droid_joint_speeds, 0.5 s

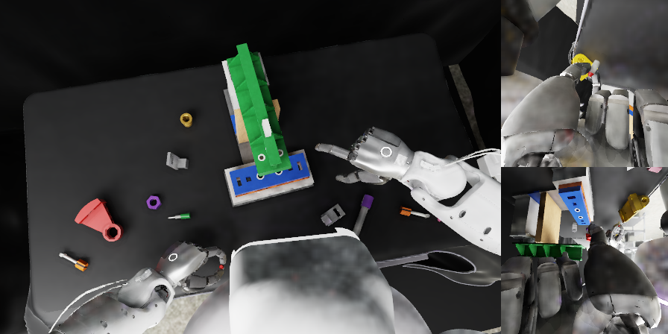R joints 38 -71 30 105 -122 -25 20, 389 -161 212, 28 52 -81, -68 -49 -55, 75, tips -54 -54 198, -51 -144 199, -22 -78 94, -2 -80 88, 17 -86 79. L joints 31 -67 0 103 -104 -34 11, 195 119 43, -17 -62 -76, 97 -26 0, 9, tips -47 87 186, -47 106 188, -27 82 91, -7 83 86, 12 89 76. Camera 188 52 1101, 23 -3 -97, -13 -99 0

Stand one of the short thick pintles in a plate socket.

[0.00, 0.00, 0.00, 0.00, 0.00, 0.00, 0.00, 0.18, 0.000, 0.000, 0.000, 0.000, 0.000, 0.000, 0.000, 0.000, 0.000, 0.000, 0.000, 0.000, 0.000, 0.000, 0.000, 0.05, 0.01, 0.01, 0.02, 0.02, 0.02, -0.03, 0.99, 0.000, 0.000, 0.000, 0.000, 0.000, 0.000, 0.000, 0.000, 0.000, 0.000, 0.000, 0.000, 0.000, 0.000, 0.000]
